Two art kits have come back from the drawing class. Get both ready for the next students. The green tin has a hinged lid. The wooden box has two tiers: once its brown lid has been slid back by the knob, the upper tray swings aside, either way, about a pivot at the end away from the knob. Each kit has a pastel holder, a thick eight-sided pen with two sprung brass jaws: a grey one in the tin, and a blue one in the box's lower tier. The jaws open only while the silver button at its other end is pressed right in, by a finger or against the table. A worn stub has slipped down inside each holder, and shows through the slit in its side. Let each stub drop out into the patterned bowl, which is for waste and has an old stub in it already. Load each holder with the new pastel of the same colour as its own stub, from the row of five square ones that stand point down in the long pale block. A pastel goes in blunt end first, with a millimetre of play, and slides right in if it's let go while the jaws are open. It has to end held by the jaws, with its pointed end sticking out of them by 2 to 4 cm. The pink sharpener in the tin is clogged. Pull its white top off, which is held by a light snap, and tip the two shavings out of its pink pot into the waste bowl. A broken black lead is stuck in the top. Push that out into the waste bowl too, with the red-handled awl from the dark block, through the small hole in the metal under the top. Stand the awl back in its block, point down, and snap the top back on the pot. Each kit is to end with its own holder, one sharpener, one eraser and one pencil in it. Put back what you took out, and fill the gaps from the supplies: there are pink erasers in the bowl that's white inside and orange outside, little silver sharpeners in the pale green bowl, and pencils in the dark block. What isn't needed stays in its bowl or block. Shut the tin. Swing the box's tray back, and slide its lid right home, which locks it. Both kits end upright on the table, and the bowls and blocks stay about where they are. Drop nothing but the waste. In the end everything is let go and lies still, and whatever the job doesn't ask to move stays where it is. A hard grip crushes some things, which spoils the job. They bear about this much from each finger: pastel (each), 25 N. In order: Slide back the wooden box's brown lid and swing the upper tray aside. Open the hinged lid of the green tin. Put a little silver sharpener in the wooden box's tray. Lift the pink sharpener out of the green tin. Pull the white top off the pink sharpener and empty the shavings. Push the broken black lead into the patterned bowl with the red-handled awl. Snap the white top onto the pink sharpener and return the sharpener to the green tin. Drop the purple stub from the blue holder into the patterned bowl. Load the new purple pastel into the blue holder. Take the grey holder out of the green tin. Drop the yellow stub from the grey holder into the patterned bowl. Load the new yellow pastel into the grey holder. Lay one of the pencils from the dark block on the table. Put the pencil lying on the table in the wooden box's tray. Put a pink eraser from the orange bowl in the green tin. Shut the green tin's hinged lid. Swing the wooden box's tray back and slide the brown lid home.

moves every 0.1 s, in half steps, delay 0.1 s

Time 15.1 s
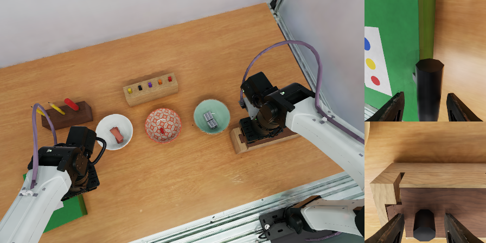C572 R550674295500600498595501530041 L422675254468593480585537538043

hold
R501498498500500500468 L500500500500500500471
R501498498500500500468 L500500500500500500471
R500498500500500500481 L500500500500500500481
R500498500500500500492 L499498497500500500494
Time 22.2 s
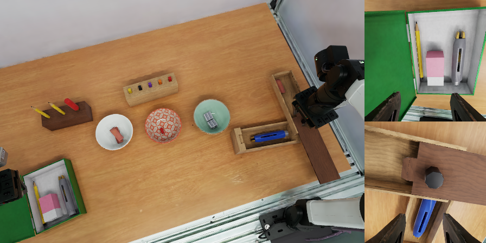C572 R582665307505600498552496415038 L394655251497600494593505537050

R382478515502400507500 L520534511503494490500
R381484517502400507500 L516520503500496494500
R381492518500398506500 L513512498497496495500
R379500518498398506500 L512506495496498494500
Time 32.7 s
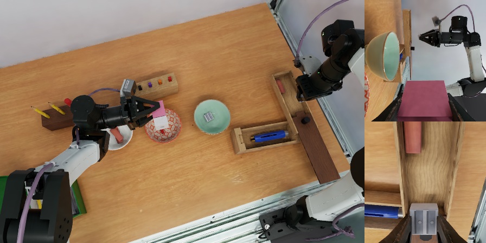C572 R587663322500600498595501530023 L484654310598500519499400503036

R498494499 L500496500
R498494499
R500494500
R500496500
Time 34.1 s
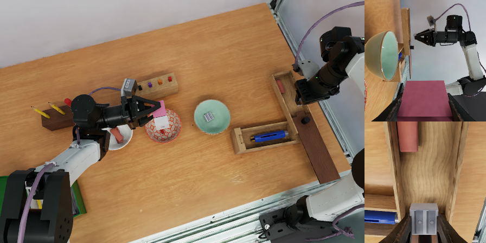C572 R588669321499600498596501529023 L484654310598500518499400503036

R500534513
R499538508 L500496500
R501536504 L500496500
R500532506
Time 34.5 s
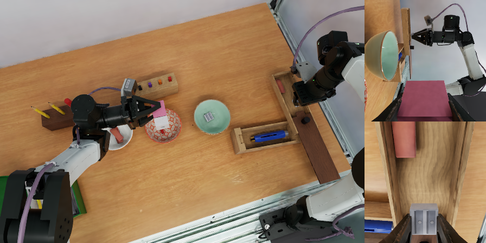C572 R588672321500600500596500529023 L484654310598500518499400503036

R499532504
R499532502
R499536497
R499530497
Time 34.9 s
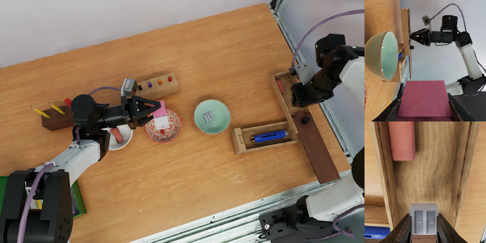C572 R588674321500600501596500529023 L484653310598500518499400502036

R500524500
R499518504
R499516504
R499516502
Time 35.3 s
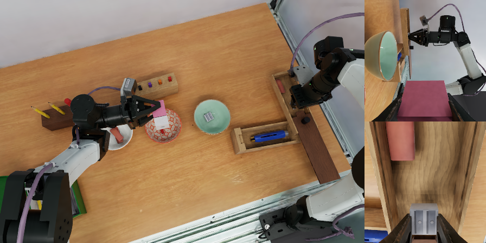C572 R588676321500600501596500529023 L484653310598500518499400502036

R500516500
R500516500
R500514500
R500510500
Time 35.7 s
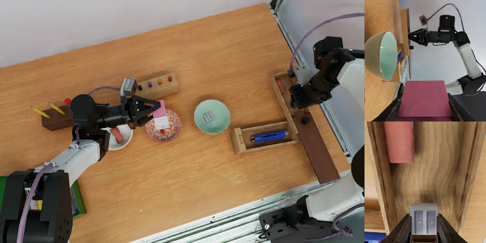C572 R588677321500600500596500529023 L484653310598500518499400502036

R500504500
hold
hold
hold
R500498500500500500514
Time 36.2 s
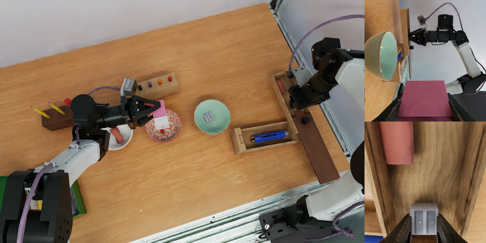C572 R588678321499600499596501529023 L484653310598500518499400502036

R500498500500500500510
R500498500500500500507
hold
hold
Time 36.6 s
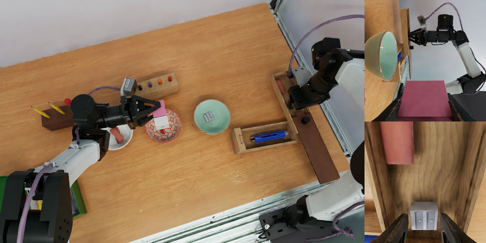C572 R588678321499600499596501529033 L484653310598500518499400502036

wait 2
R500494500
R500492500
R498462499
R496430501
R464412495515514518500
R433406487531528533500
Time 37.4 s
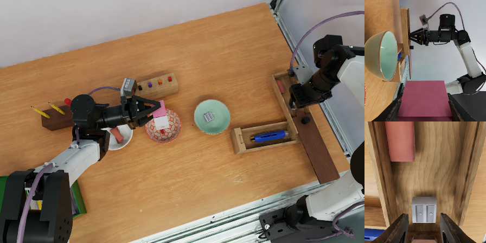C572 R588674322499600499596501529032 L484653310598500518499400502036

R398416470540538553500
R374420468546544565500
R359430482544542579500
R354440491541540589500
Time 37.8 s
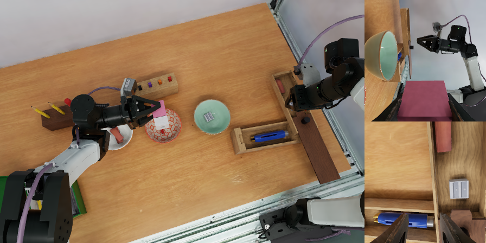C572 R576663316480596518597517516032 L484653310598500518499400502036

R351442499532532596500
R349440500526524601500
R343434500517510604500
R341432497511500609500
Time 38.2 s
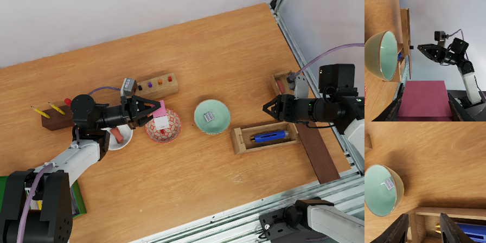C572 R556658312448578534584553506032 L484653310598500518499400502036

R341430493504486606500
R342428487498476604500
R342426483492462598528
R345432480487450592528
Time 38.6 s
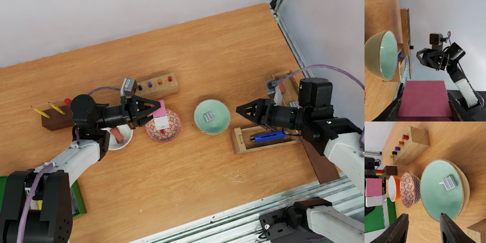C572 R534654308417548530552585506037 L484653310598500518499400502036

R347442472481438580518
R350444462481430572500
R360446459485430558500
R372444461493434548500
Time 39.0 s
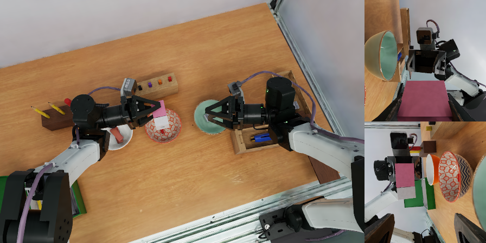C572 R511655305402518502518598498060 L484653310598500518499400502036

R400440472505452535500
R430446475511472525500
R460454481512486516500
R470468490511494512500
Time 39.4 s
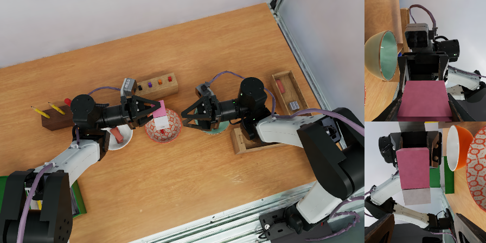C572 R496652300402503479504600495060 L484653310598500518499400502036

R480480498508498509500
R485484501504500506500
R489484503504500506500
R491484501505500504500
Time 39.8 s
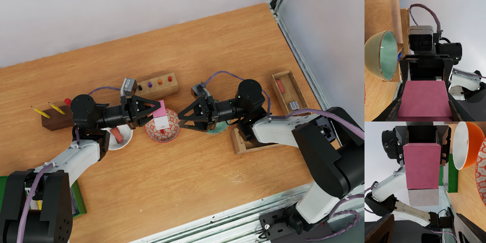C572 R495651299403501477502600497060 L484653310598500518499400502036

R491484501505500504500
R491484501505500504500
R491486501505500504500
R495488503
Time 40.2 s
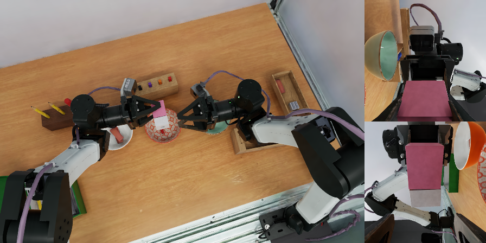C572 R494650299403501477501600497060 L484653310598500518499400502036

R497492503
R499496504
R499498504
hold
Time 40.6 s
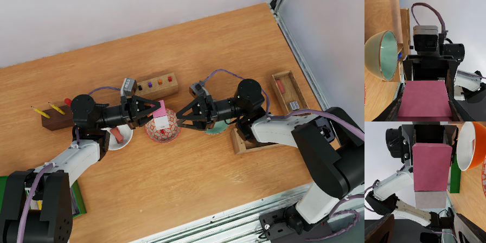C572 R493649299403500476500600499060 L484653310598500518499400502036

hold
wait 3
R492504499
R482510498496500499500
R474510496
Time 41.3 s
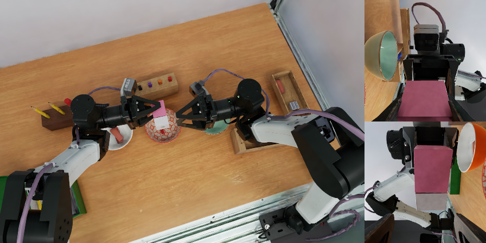C572 R493649299403500477500600499060 L484653310598500518499400502035

R470512495
R466512493
R466508495
R467510498
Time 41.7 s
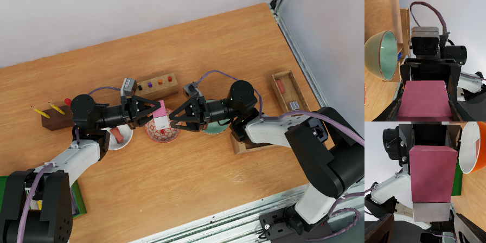C572 R488649298403500476500600499060 L484653310598500518499400502035

R473510500
R477512501
R485512501
R485512500
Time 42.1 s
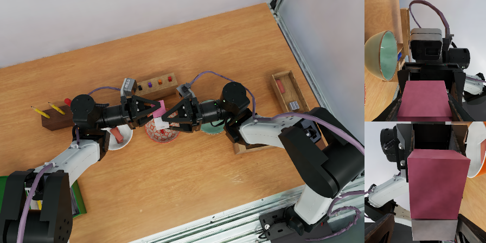C572 R484649297403499476500600499060 L484653310598500518499400502035

R485512500
R482512498
R484514499
R490514499495502496500
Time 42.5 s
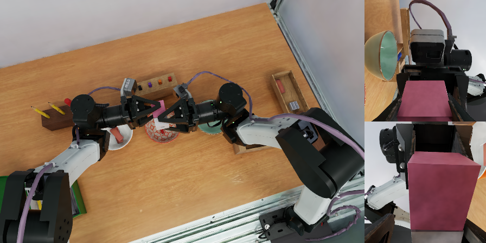C572 R481648296403499477499600500060 L484653310598500518499400502035

R497516501495502496500
R499514502495502496500
R499514502495502496500
R499514502495500496500
